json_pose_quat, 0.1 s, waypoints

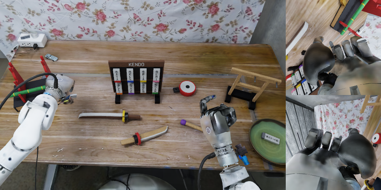R 436 -289 256, 92 -31 -22, -38 -66 -65, 35, tips 29 -136 246, 30 -181 245, 29 -143 144, 51 -138 138, 63 -148 117. L 563 275 120, 21 19 -96, 96 14 23, 29, tips -44 150 229, -42 188 229, -14 157 133, 6 160 130, 24 168 117. Camera 32 -28 877, 57 0 -82, -1 -100 0
{"right": {"position": [0.436, -0.289, 0.256], "rotation": [0.125, -0.673, 0.394, -0.613], "gripper": 0.035, "thumb": [0.029, -0.136, 0.246], "index": [0.030, -0.181, 0.245], "middle": [0.029, -0.143, 0.144], "ring": [0.051, -0.138, 0.138], "little": [0.063, -0.148, 0.117]}, "left": {"position": [0.563, 0.275, 0.120], "rotation": [0.018, 0.642, 0.754, 0.139], "gripper": 0.029, "thumb": [-0.044, 0.150, 0.229], "index": [-0.042, 0.188, 0.229], "middle": [-0.014, 0.157, 0.133], "ring": [0.006, 0.160, 0.130], "little": [0.024, 0.168, 0.117]}}

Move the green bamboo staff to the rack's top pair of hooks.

{"right": {"position": [0.436, -0.288, 0.255], "rotation": [0.126, -0.674, 0.391, -0.614], "gripper": 0.037, "thumb": [0.030, -0.137, 0.246], "index": [0.030, -0.180, 0.245]}, "left": {"position": [0.575, 0.324, 0.123], "rotation": [0.011, 0.620, 0.768, 0.161], "gripper": 0.032}}
